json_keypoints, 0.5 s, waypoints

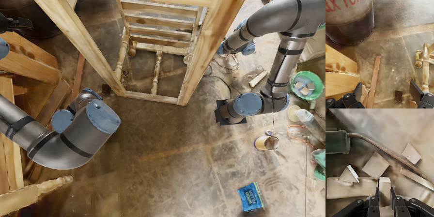R 475 -567 46, 0 0 -100, -62 -78 0, 22. L 378 522 605, 48 -1 -88, 0 -100 2, 88. Camera -151 -25 1229, 20 -1 -98, -10 -100 -1
{"right": {"points": [475.0, -566.9, 165.8, 488.0, -550.9, 45.7, 461.8, -583.7, 45.8]}, "left": {"points": [321.4, 523.6, 710.2, 378.6, 468.1, 605.6, 378.3, 575.6, 603.7]}}

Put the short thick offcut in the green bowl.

{"right": {"points": [395.2, -652.6, 253.9, 402.3, -646.1, 133.8, 387.8, -659.8, 133.9]}, "left": {"points": [321.4, 523.6, 710.2, 378.6, 468.1, 605.6, 378.3, 575.7, 603.7]}}
